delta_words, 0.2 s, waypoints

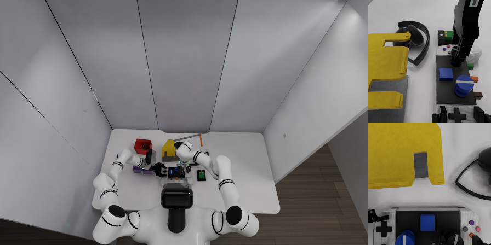R 17 1253 485, 0 100 0, 100 0 2, 45. L -112 1274 491, 67 74 2, 3 0 -100, 46. Camera 1337, 1 82 57, 100 -1 0

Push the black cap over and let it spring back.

R right 6 tipaway 0 close 1 L left 2 down 3 near 1 tipaway 0 open 1
